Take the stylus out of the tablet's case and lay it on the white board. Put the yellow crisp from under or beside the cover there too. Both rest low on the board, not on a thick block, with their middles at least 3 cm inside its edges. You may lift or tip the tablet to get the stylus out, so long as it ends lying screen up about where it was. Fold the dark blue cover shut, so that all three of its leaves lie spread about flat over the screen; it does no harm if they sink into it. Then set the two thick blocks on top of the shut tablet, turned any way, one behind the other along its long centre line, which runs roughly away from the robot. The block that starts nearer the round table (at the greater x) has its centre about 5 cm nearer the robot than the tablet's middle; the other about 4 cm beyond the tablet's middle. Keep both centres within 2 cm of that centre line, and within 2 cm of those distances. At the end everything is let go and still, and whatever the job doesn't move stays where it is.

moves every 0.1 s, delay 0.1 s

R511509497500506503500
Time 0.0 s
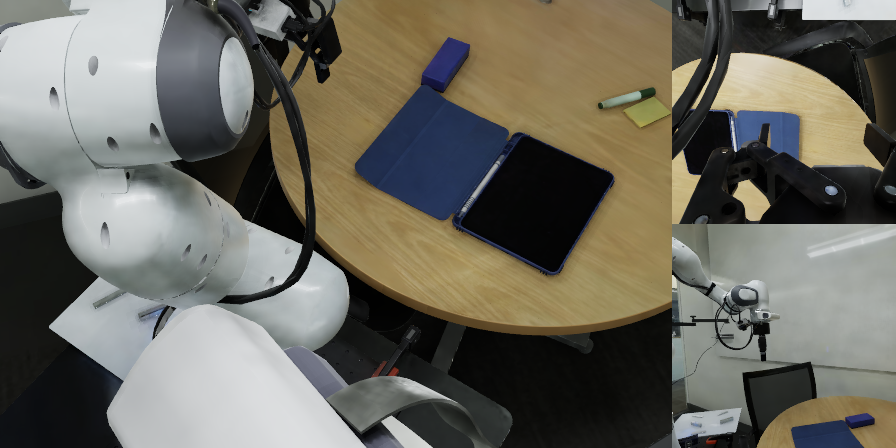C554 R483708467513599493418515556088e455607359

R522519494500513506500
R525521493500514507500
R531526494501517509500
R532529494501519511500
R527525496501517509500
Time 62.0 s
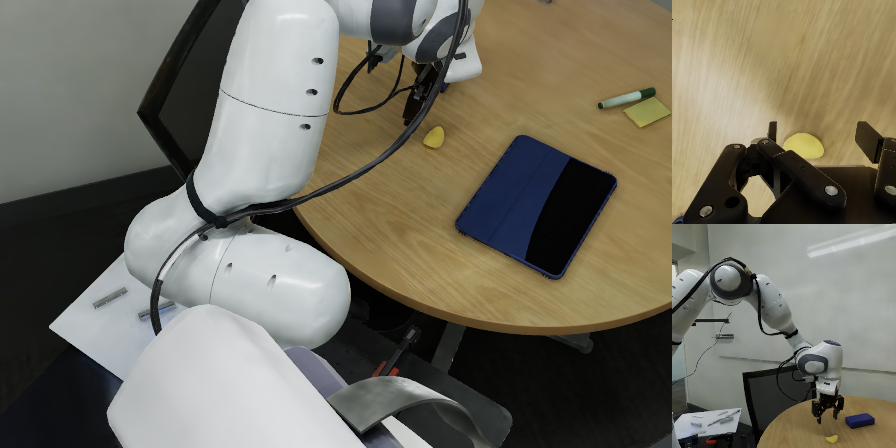C554 R533773512487599507541499591076e497634427

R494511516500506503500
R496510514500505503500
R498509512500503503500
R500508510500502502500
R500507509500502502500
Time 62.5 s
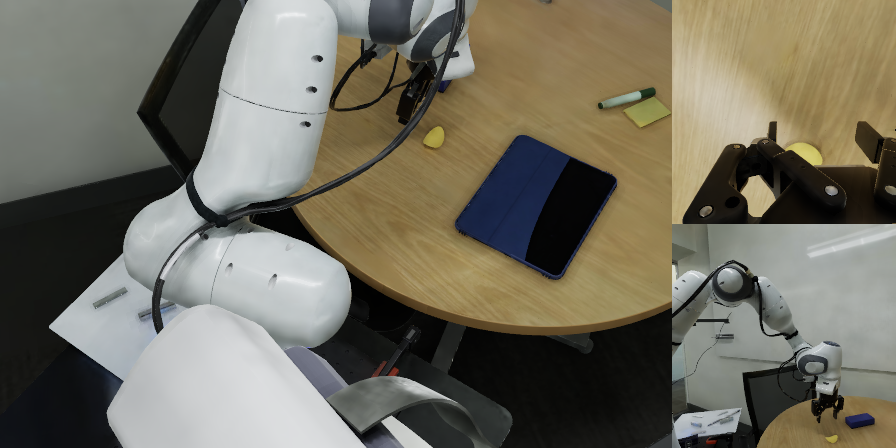C554 R531775514486599508545499589076e496635429

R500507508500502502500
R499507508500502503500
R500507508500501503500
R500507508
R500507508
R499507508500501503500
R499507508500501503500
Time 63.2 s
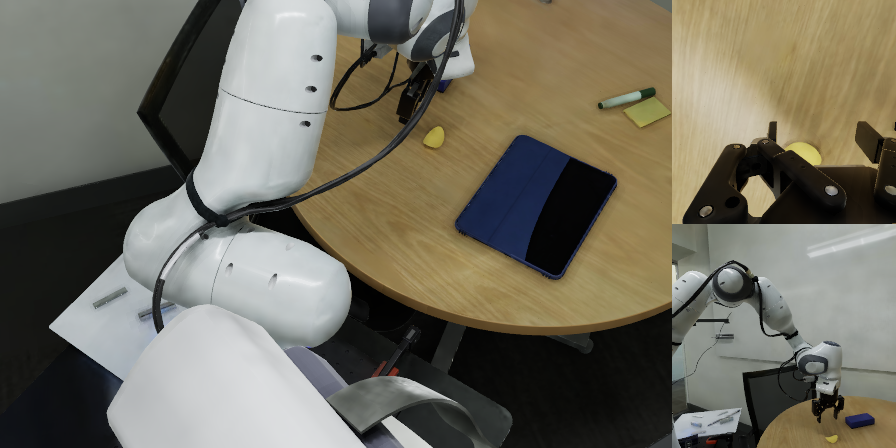C554 R531775514487599508546499589076e496636429

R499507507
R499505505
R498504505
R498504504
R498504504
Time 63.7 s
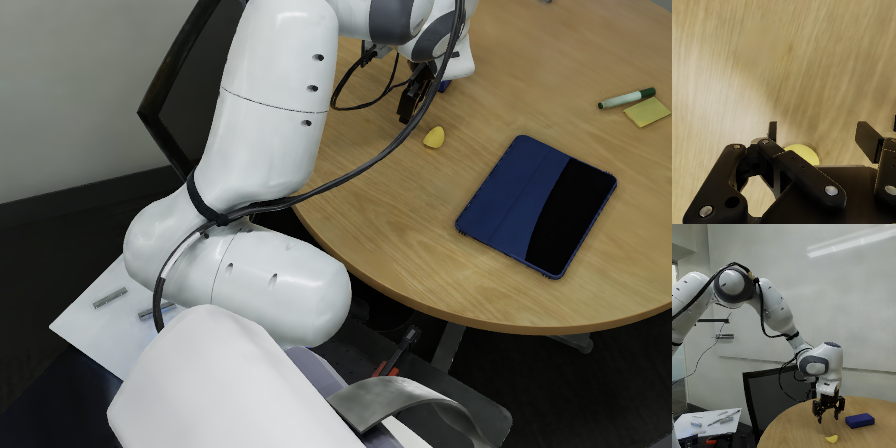C554 R531775515486599508546499589076e496637430

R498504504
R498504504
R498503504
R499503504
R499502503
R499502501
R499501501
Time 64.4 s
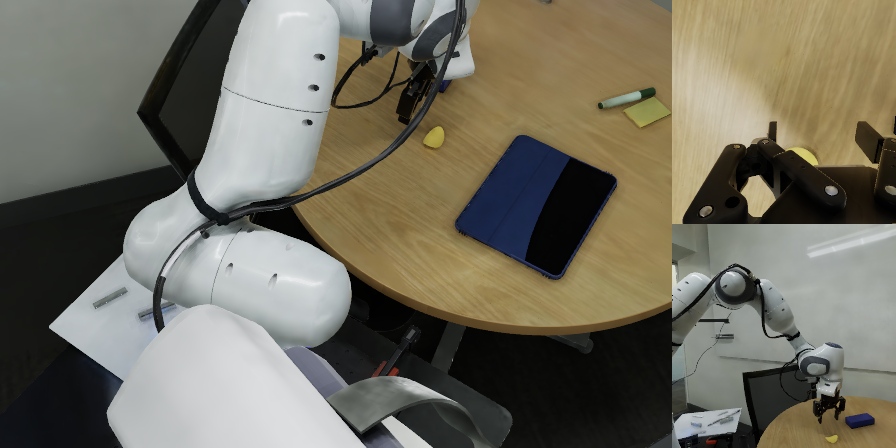C554 R531776516485599508547500588076e497638430

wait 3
R507502493
R515504486
R522505479
R526505474
R525506472
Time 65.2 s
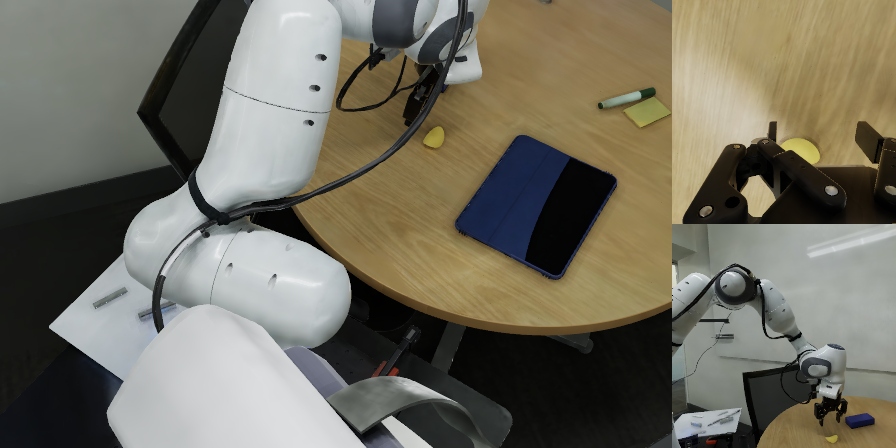C554 R536777513485599508547500588076e498638430

R521507473
R513505479
R504508486
R498511492
R496510494
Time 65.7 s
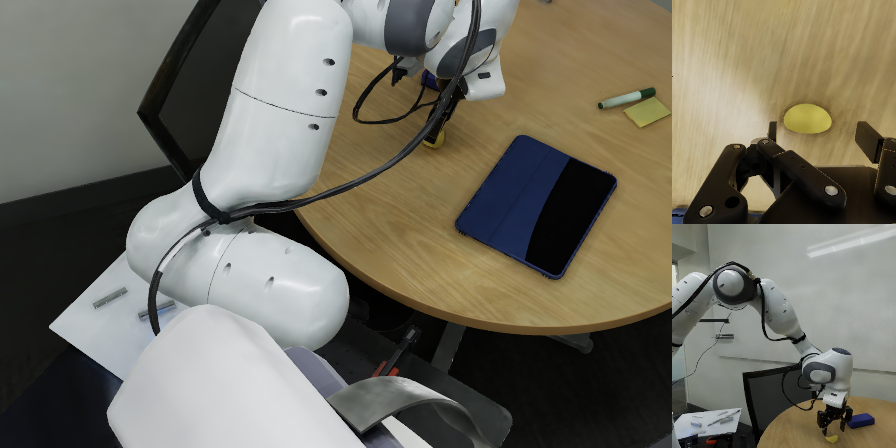C554 R543780507484599507547501588076e502639429

R496511496
R497511498
R497510500
R497510501
R497510502
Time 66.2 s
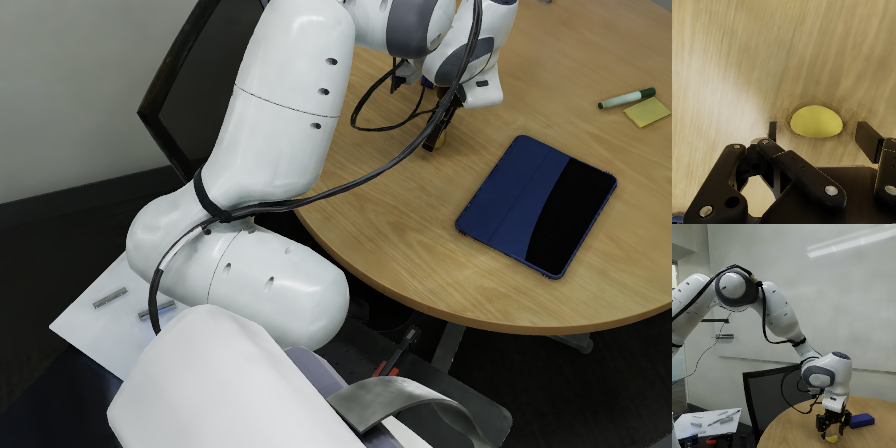C554 R542784506484598506547503588076e502640430

R497510502
R498508502
R499505503
R499503503
R500501503
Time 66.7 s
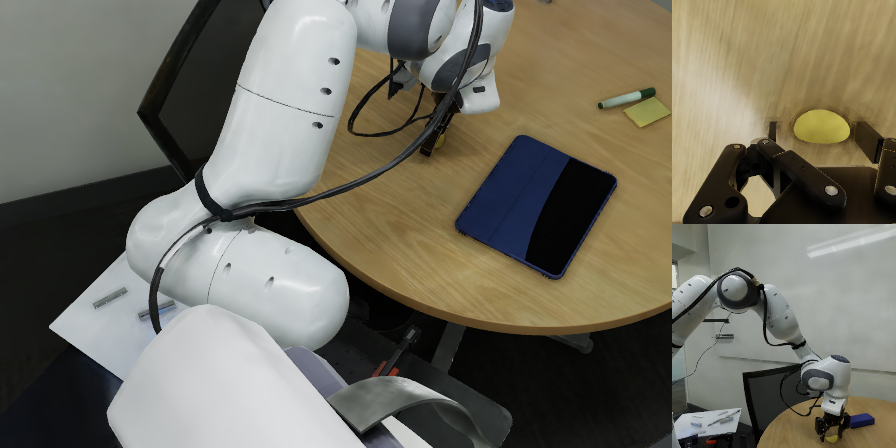C554 R541786505484599506547503588076e502642431

R500501503
R500501503
R500501503
R499501502
hold
hold
